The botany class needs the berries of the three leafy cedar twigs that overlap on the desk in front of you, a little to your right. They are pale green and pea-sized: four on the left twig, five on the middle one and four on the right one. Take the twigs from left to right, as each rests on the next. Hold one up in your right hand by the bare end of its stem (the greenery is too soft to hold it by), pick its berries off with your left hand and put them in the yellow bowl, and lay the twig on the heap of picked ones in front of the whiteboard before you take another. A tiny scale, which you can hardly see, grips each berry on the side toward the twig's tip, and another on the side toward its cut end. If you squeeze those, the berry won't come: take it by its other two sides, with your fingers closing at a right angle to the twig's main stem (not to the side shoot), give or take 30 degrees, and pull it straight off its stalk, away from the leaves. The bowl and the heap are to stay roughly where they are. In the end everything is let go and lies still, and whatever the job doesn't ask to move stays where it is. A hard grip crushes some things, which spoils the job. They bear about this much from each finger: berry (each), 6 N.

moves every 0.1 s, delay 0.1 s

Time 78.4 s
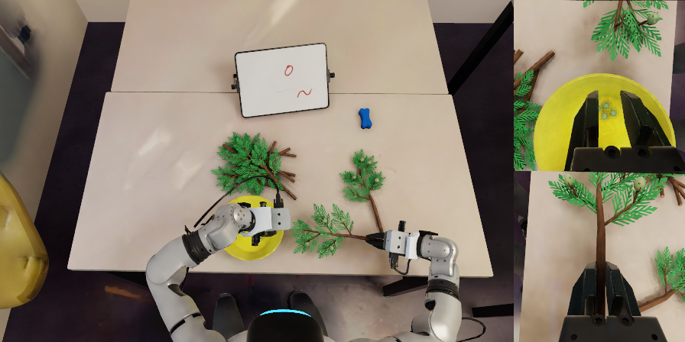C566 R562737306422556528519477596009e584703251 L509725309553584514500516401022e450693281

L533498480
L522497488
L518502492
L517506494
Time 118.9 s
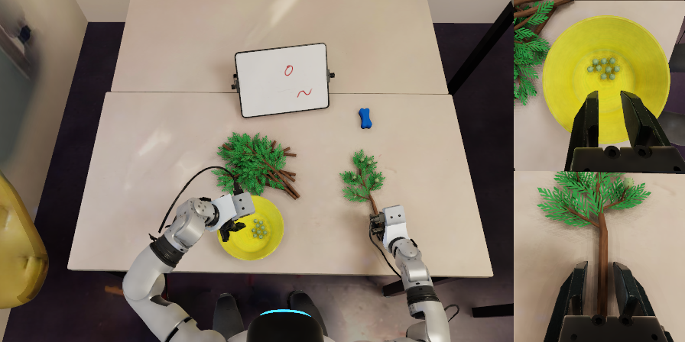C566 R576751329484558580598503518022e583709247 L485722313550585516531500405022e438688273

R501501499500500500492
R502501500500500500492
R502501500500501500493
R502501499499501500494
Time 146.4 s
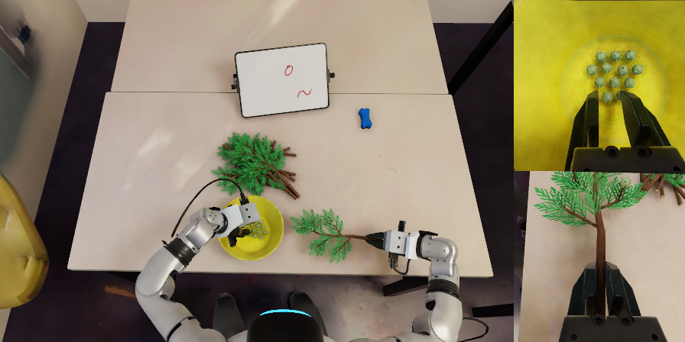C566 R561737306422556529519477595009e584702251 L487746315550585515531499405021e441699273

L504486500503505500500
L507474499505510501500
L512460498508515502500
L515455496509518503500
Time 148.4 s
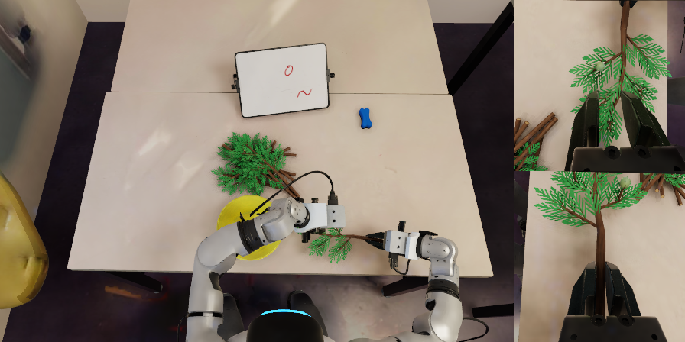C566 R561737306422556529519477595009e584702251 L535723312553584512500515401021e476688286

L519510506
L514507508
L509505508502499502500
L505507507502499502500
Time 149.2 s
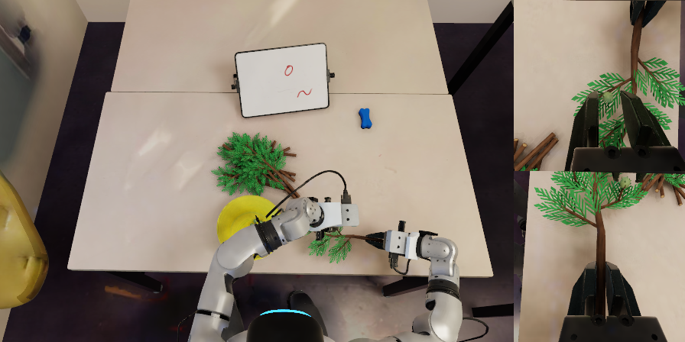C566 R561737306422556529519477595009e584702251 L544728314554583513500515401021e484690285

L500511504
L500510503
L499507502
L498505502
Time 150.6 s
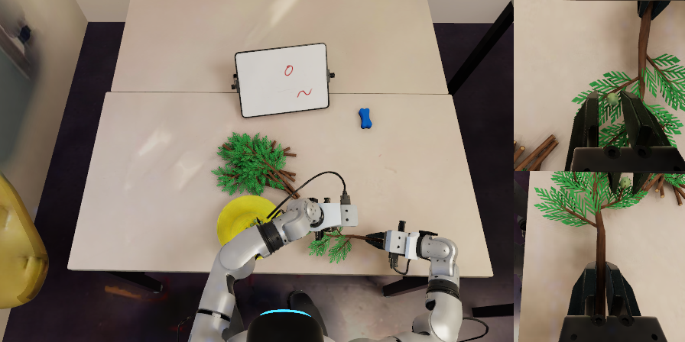C566 R561737306422556529519477595009e584702251 L543731315552584514500516401016e484691285

L499501499500500500494
hold
L497488496
L496476493
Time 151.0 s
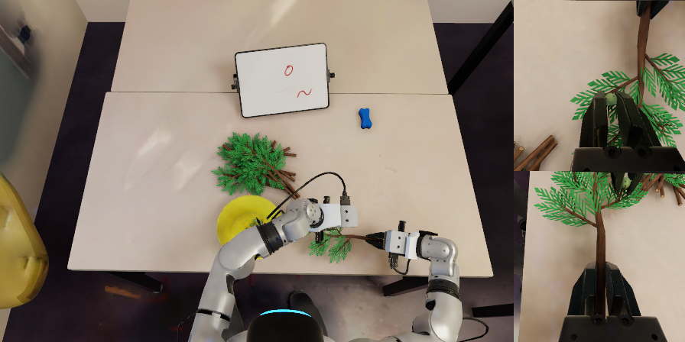C566 R561737306422556529519477595009e584702251 L543731314552584514500517401011e482691285

L483476490498497499500
L472483488496494498500
L468489487495494498500
L468492485495494498500
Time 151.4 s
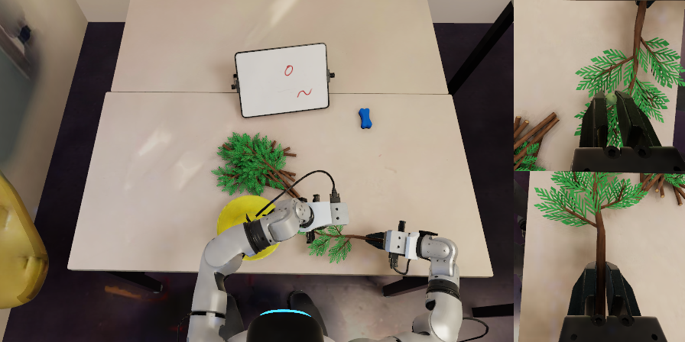C566 R561737306422556529519477595009e584702251 L533725313551585516507514401011e474690286

L466494486495494498500
L463495487495493498500
L478494490497496498500
R497499505498503501492e501494503 L479494491497496498500
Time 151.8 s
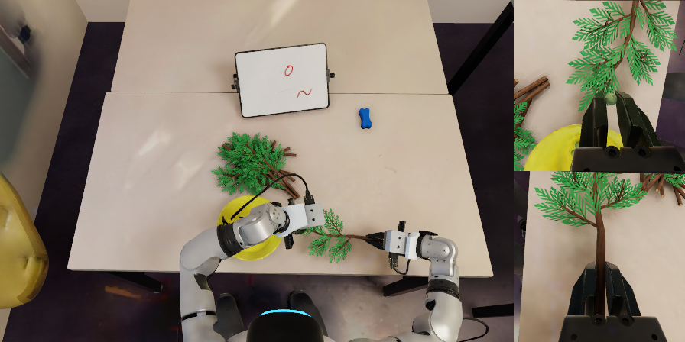C566 R561737306422556529519477595009e584702252 L520724310550585516516509402011e462692285

R494498510496506503492e500493504 L472495491496494498500
R491498514494508504492 L463496490495492498500
R487499518493510506492 L464502490495494497500
R485497523492513507492 L465507491496495497500e465500482
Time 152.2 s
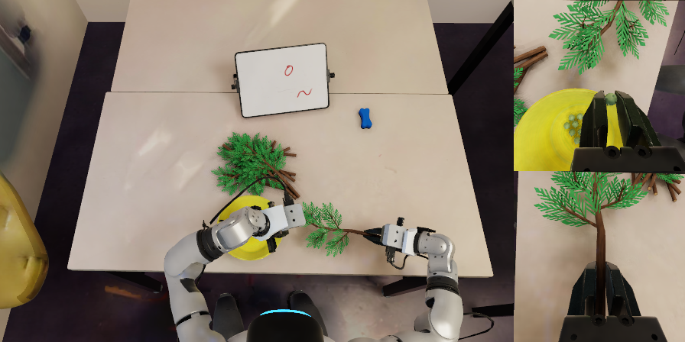C566 R560736311423555533528482594009e584700253 L508724308549586516526503403011e453694282

R486497521493512506492 L472508493497496498500e470498482
R482497524492513506492 L482516493498498498500
R477497528492514507492 L487527494
R479498523493511506492 L490522498
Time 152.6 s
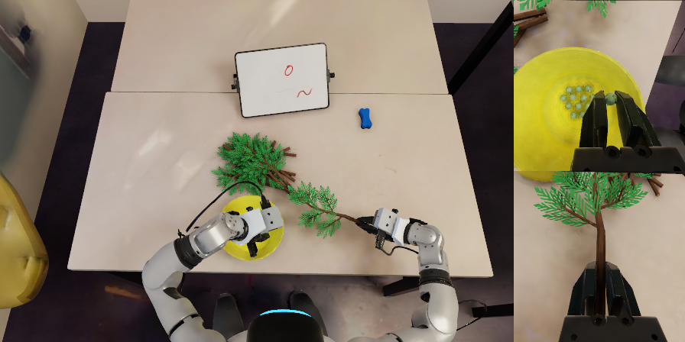C566 R554735320425552541544493590009e582700256 L498731306549586515531498405011e444695277

R478499521494510505492 L493518502
R474499524496511505492 L494520502
R468498527496511505492 L492525502
R479498518497507503492 L495515503
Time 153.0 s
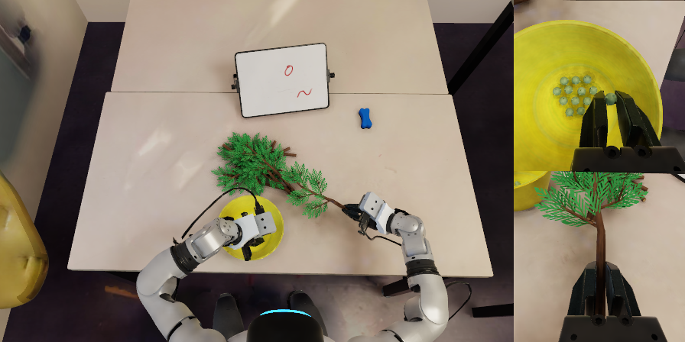C566 R546734329428550548556501583009e579701261 L496739306550585515530499405011e441699274

R478499516498506502492 L495512503
R472499518500505501492 L495513503
R462499521501505502492 L493518502
R475498515501504501492 L495512502
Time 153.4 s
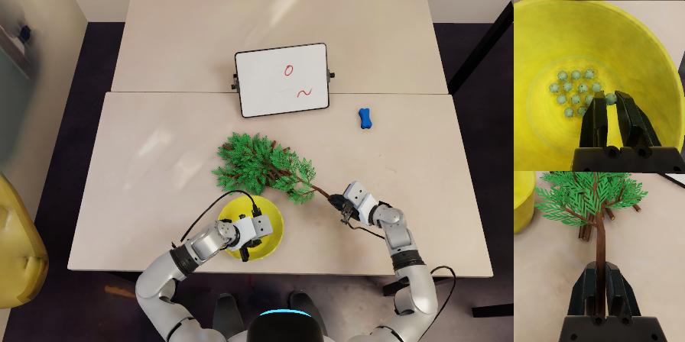C566 R536734336430548552561504579009e575703266 L494744307550585515530499405011e441701272

R476500515501504500492 L498505501
R472499519501505500492 L499500501
R464500522502505501492
R479501516501504499492
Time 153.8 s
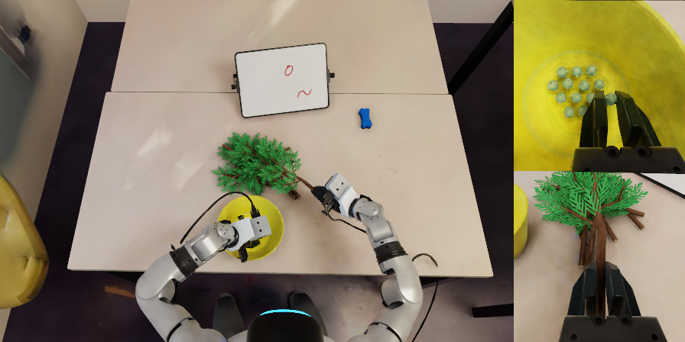C566 R526735342432546556565505575009e569704270 L494746307550585515530500405011e440702272

R484506513501503499492
R484508513
R480509512502501499492
R486507511503501498492
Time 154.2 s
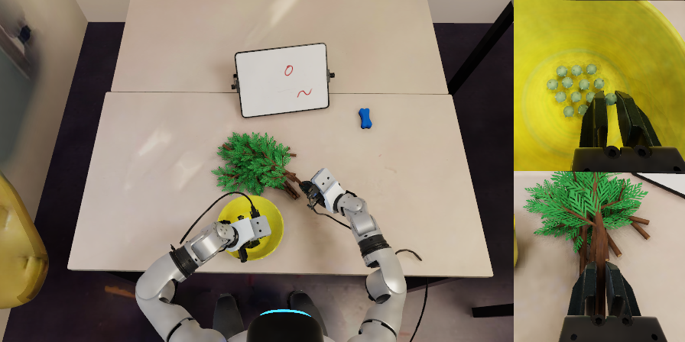C566 R520738346433546558568506573009e562706274 L494746307550585515530499405011e440702272

R491504507
R492503506
R492503505
R491504504
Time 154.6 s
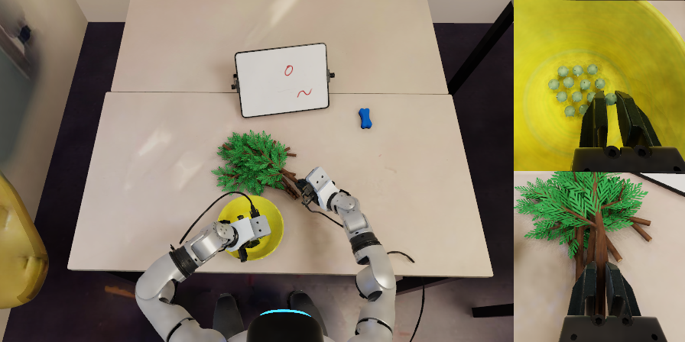C566 R519741349435546560570505572009e558706276 L494746307550585516530500405011e440702272

R492504503
R492504503
R492504503
R493503503
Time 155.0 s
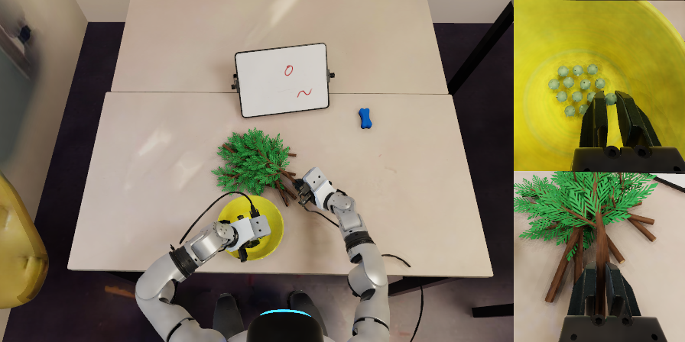C566 R518743350435546560570505571009e554707277 L494746307550585516530500405011e440702272

R495501502
R496499500
R495498500
R494498499
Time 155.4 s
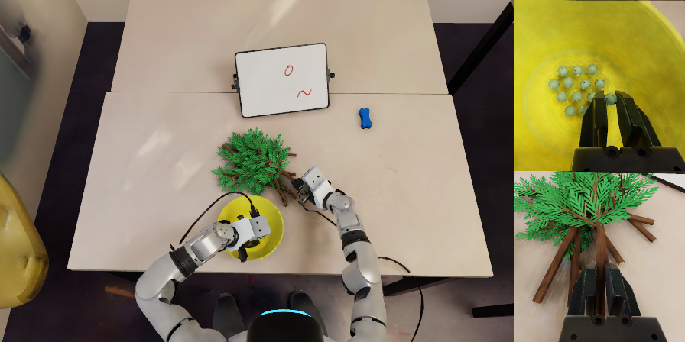C566 R517744350435546561570504571009e551706278 L494746307550585516530500405011e440702272

R494499499
R495499499
R496498499
R497498500
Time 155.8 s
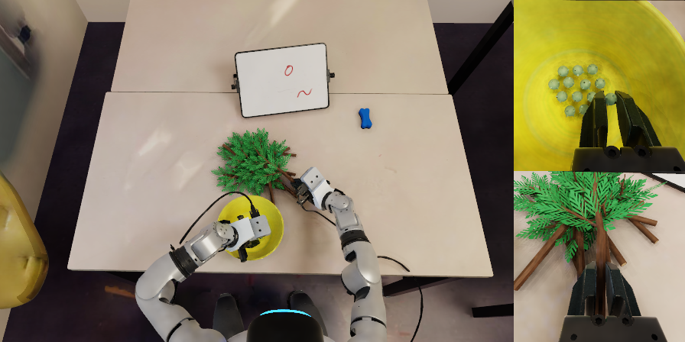C566 R516744350435546560569503572009e551706278 L494746307550585516530500405011e440702272

R498498500
hold
hold
hold
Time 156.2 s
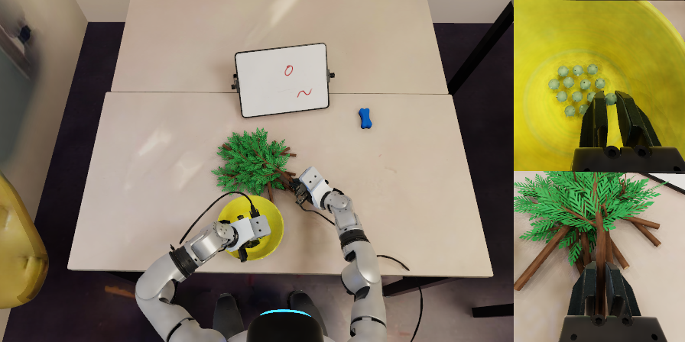C566 R516744350434546559568503573009e551706278 L494746307550585516530500405011e440702272

hold
R501500500500501500525 L500500500500500500512
R501500500500500500525 L499500500500500500512
R499500500499500501518 L500500500500500500507
hold
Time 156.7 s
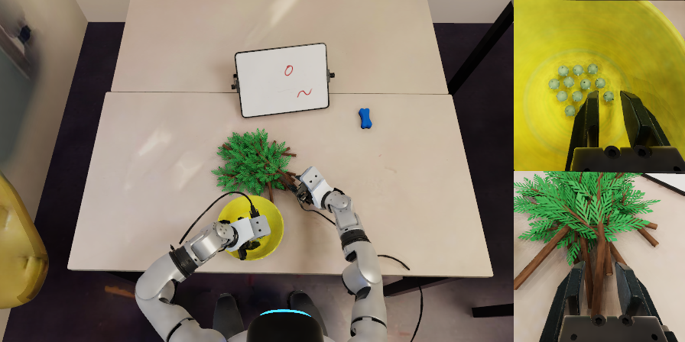C566 R516744350435546560569503573032e551706278 L494746307550585516531500405022e440702272

hold
hold
hold
L495486504
L489473507
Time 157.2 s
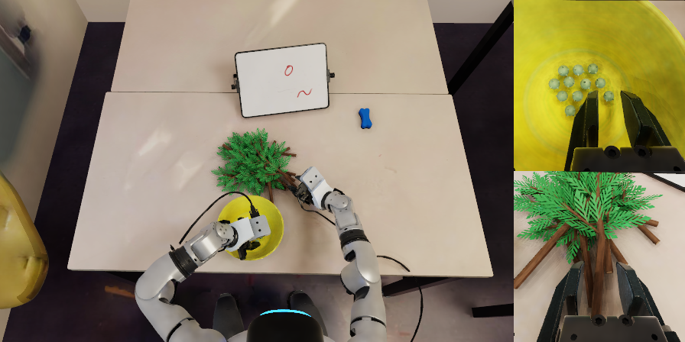C566 R516744350435547560569504573032e551706278 L493745307550585516530500405022e440701272

L490475506
R504486497 L487467507
R508474493 L482455510
R515464483 L481453512
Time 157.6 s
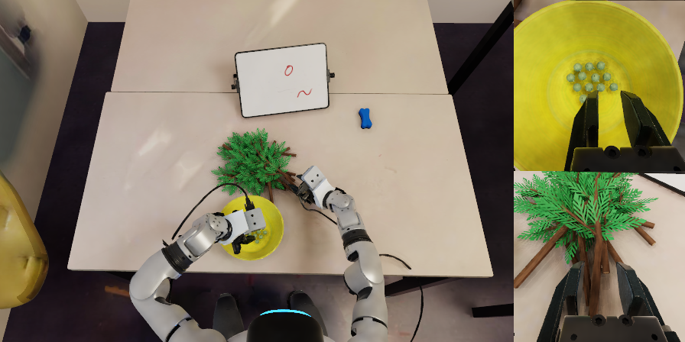C566 R520740350436547561570502572032e556705276 L489732311550585516529501404022e439694272

R519463475 L484463509
R523472474 L489481505
R517482477500498502500 L492494504
R515489483 L496500502
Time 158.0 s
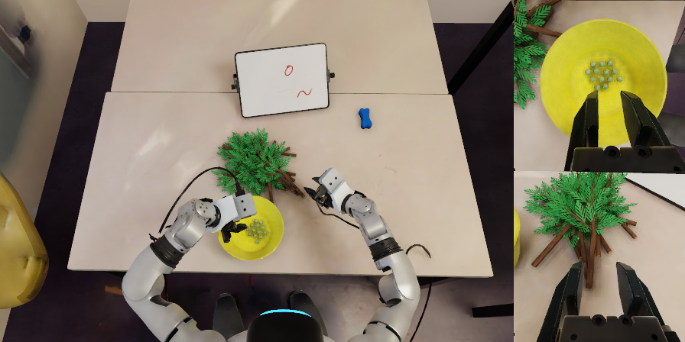C566 R527731342436548560569502573032e570703271 L486722313551585515529500404022e438688273

R515490487 L497500503
R512492490 L498499502
R510494493 L498499502
R509495494 L498499502
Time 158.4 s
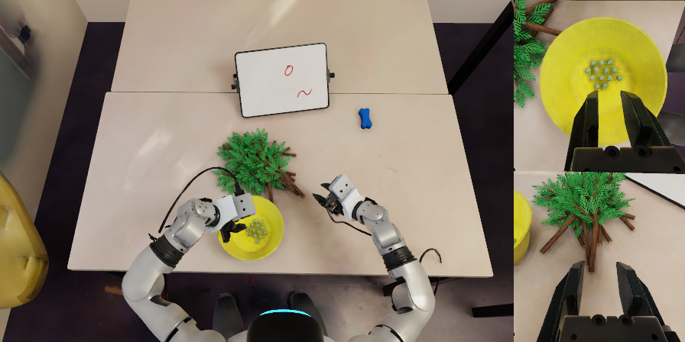C566 R532729337435547559568502573032e576701265 L485722313551585515530499405022e438688273

R510495495 L498499502
R509495496
R508495496
R509495496
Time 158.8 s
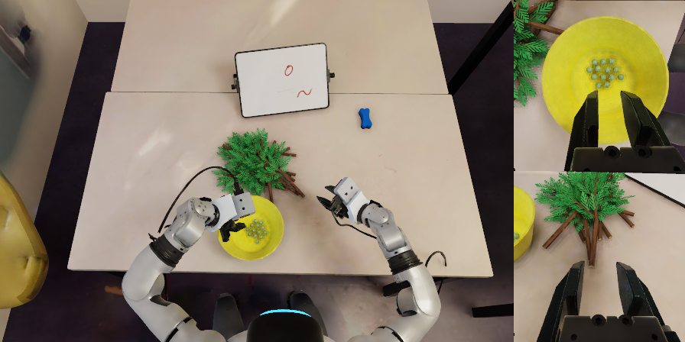C566 R534728335435548559568502573032e578701264 L485722313550585515530499405022e438688273

R508495497
R506496499
R504497500
R504497500
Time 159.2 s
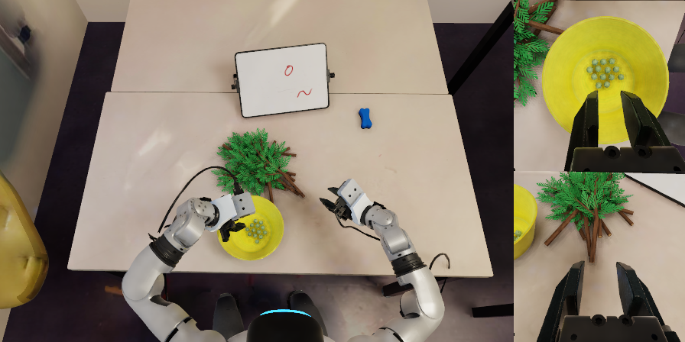C566 R536727334434547559568502574032e579700262 L485722313550585515530499405022e438687273

R504497501
R503498501
R502499501
hold
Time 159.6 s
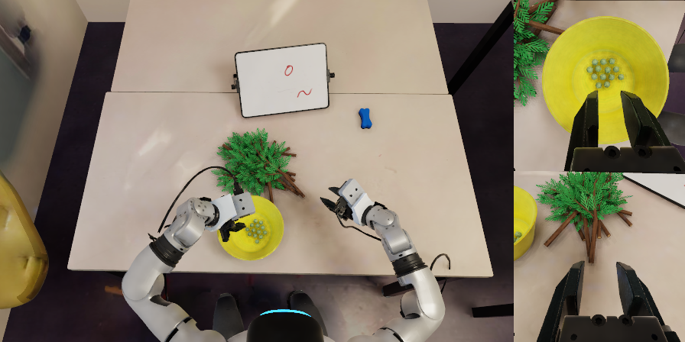C566 R536727334434547559568503573032e579700262 L485722313550585516530499405022e438687273

hold
hold
hold
hold
